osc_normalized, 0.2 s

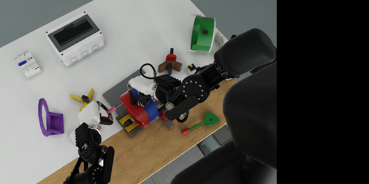R 400 31 181, -8 73 -68, 99 13 2, 14, tips -110 118 150, -123 159 165, -106 114 121, -122 112 104, -143 110 95. L 442 114 97, 5 -81 -58, 100 8 -3, 13, tips 48 118 186, 51 168 196, 52 125 145, 71 130 131, 93 133 126. Camera 27 244 1173, 36 -22 -91, -52 -85 0

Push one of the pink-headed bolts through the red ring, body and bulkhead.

[0.003, 0.000, -0.007, 0.000, 0.000, 0.000, 1.00, 0.000, 0.000, 0.000, 0.000, 0.000, 0.000, 0.000, 0.000, 0.000, 0.000, 0.000, 0.000, 0.000, 0.000, 0.000, 0.002, -0.009, -0.012, 0.000, 0.000, 0.000, 0.92, 0.000, 0.000, 0.000, 0.000, 0.000, 0.000, 0.000, 0.000, 0.000, 0.000, 0.000, 0.000, 0.000, 0.000, 0.000]
